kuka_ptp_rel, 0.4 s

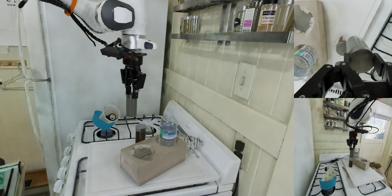R joints 9 -4 1 -121 -2 115 -1, 513 81 290, -2 -4 -100, -18 98 -3, 43. Camera 253 -545 510, 44 84 -32, 89 -45 5

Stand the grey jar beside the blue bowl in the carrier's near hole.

PTP_REL {A1 -2.40, A2 -2.08, A3 -2.71, A4 -2.67, A5 -0.47, A6 0.66, A7 -3.08}
GRIP(3.9)
